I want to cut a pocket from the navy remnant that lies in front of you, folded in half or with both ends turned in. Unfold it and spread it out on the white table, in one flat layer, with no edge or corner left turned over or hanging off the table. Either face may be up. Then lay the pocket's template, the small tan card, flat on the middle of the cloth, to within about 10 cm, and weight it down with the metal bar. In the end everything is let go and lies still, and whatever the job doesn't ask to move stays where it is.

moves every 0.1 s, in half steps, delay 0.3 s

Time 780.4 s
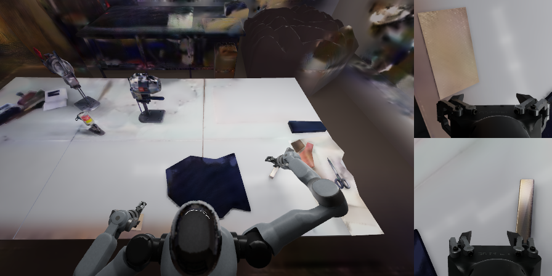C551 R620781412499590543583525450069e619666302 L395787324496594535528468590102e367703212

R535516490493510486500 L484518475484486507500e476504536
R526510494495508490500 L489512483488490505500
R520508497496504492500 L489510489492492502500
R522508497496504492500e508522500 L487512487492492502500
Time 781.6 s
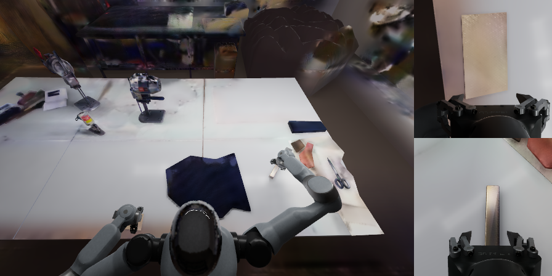C551 R633787408522592532581501441069e618670307 L390794315485598514514488598102e358702225

R508502496 L496502498
R506502496 L496502498
R506502498 L496500498
R506502498
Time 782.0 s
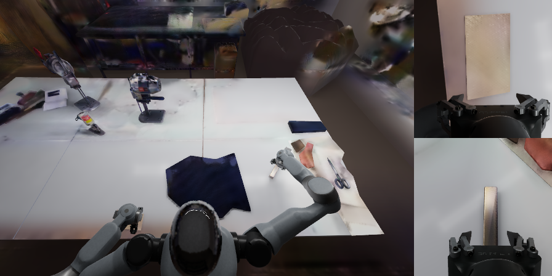C551 R634787408522592531580501440069e619672306 L390794315484598513513489599102e357701227

R504502498
hold
hold
hold
hold
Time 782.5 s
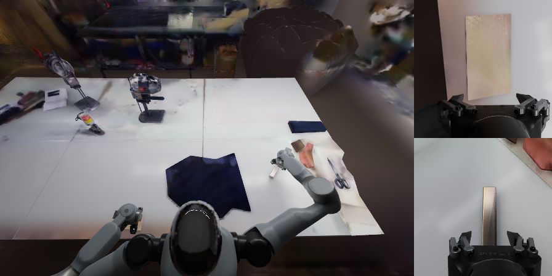C551 R634788408522592531580501440069e619673307 L389795315483598513512489599102e357701227

hold
R504516504 L496518500
R507530510 L490536501
R506522508 L494528498
R503516512 L494524498
R503518514e503526510 L494526500
R503520510500500498500e502530508 L494526498
R500514506 L496516500
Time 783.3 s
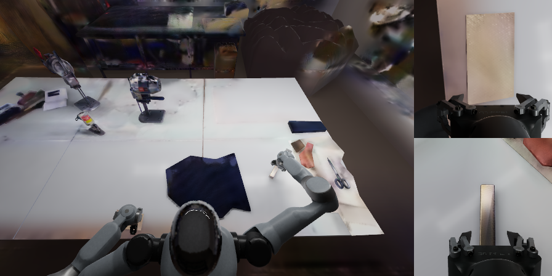C551 R636793409522592531579502439069e619675308 L388800315483598513512489599102e356700228

R504512504 L498510502496502500500e493510516
R504510506 L502508504492502500500e486510533
R500510508 L500506504490502501500
R499508510e502520504 L500506506492500500500
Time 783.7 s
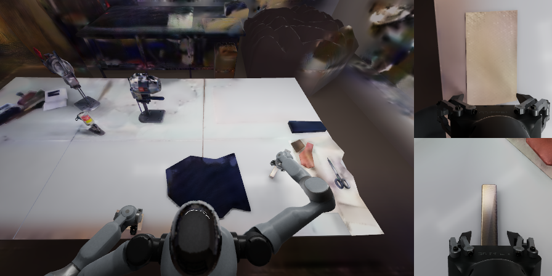C551 R637796410522592531579501439069e619678310 L387803315483598511512491599102e355700231

R497508510e502522502 L500506506494500500500
R500512504 L500506506492500500500
R504510502 L500506506494500500500
R502504504 L500504504
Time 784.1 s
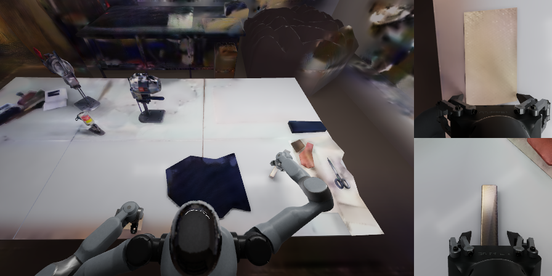C551 R637798411523592531579501439069e619680311 L387804315483598505513497599103e352701237

R498500504
R496498504
R494498504
R494498504
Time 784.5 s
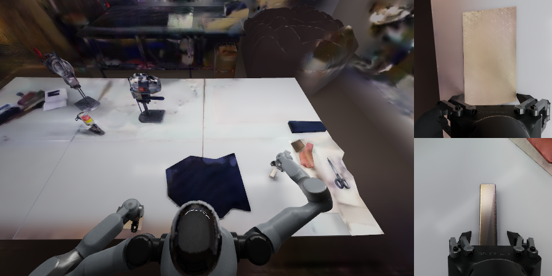C551 R638800411523592531579501439069e619682311 L387804316483598503512499599103e351701241

R494498504
R496498504
hold
hold
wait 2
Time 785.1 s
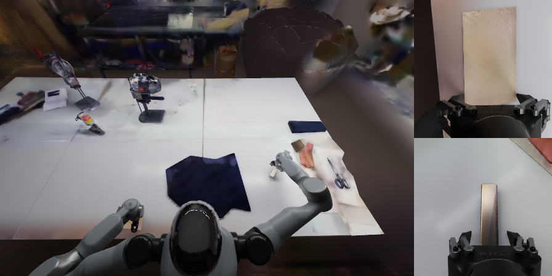C551 R637799411523592531579501439069e619682311 L387804316483598503512499599103e351701242

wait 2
R500500500500502500460 L500502500498500500482
R500500500500502500460 L500502500498500500482
R500500500500500500460 L500504502500500500486
R500502500500500500460 L500502502500500500486
R498502500500500500467 L500502502500500500486
R498500500500500500466
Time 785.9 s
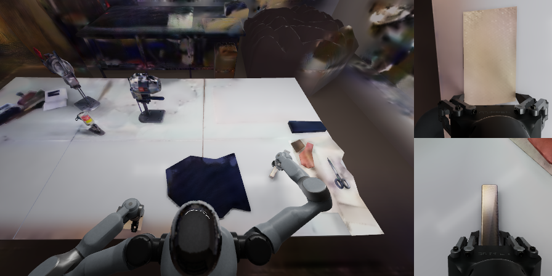C551 R637799411523592531579501439034e619682311 L387804316482598502512500599099e351701242

R500500500500500500466
R494486498 L508480504502510500490
R488472497500498500490 L517458509502518500490
R482450499500494502490 L535436518500528500490
R486430505504494500490 L546422525500534500490
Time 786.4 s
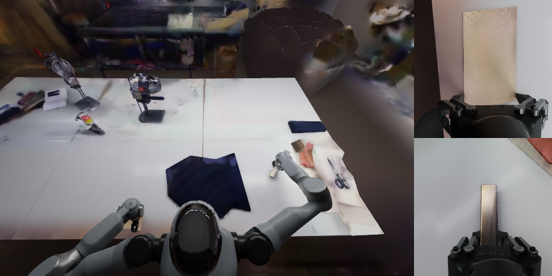C551 R637799411523592530579500439034e619681310 L387803316482598502515500599099e351701243

R483424509506496498490 L552430537504536498490
R472430506504494500490 L555444541504536498490
R464440502504494502490e512492469 L555460541502532500490e483476583
R464444502504494500490e512496471 L557470543502530502490e486472595
